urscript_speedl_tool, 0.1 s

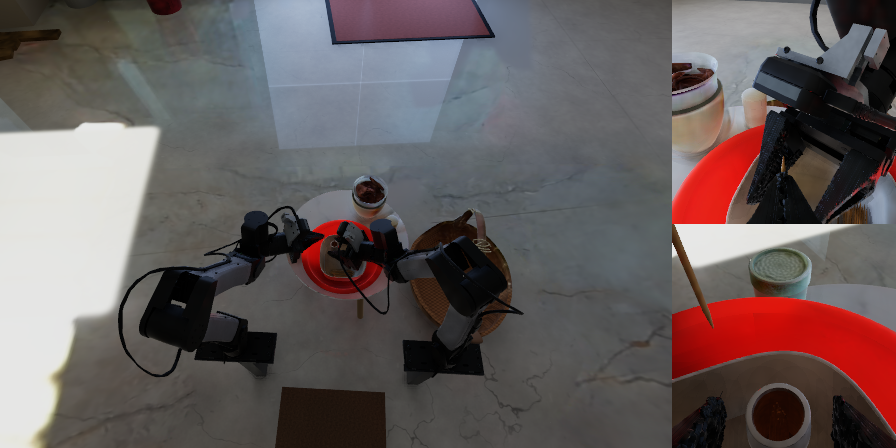R 10 919 481, -83 44 36, 40 1 92, 51. L -32 833 466, 93 20 30, 31 1 -95, 1. Camera 998, 1 85 52, 100 -1 0

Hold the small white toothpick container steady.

speedl(in_tool([0.000, 0.000, 0.000, 0.00, 0.00, 0.00]), a=5) # right
rq_move(128) # right
speedl(in_tool([0.000, 0.000, 0.000, 0.00, 0.00, 0.00]), a=5) # left
rq_move(255) # left
